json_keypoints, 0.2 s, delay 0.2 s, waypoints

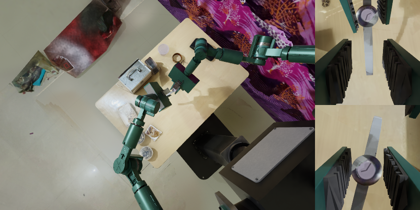R 434 13 141, -6 47 -88, 99 13 0, 29. L 442 65 164, -7 -52 -85, -99 13 0, 28. Camera 325 233 1142, 10 -8 -99, -64 -77 0
{"right": {"points": [441.9, -42.7, 247.0, 410.0, 10.0, 141.1, 458.8, 16.2, 140.9]}, "left": {"points": [449.6, 127.6, 266.2, 417.8, 68.3, 164.0, 465.3, 62.0, 164.1]}}

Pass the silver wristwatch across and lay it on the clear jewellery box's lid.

{"right": {"points": [441.6, -41.1, 248.7, 424.2, 13.7, 143.0, 444.0, 16.3, 142.9]}, "left": {"points": [448.7, 126.8, 242.9, 416.7, 67.5, 140.7, 464.5, 61.3, 140.7]}}
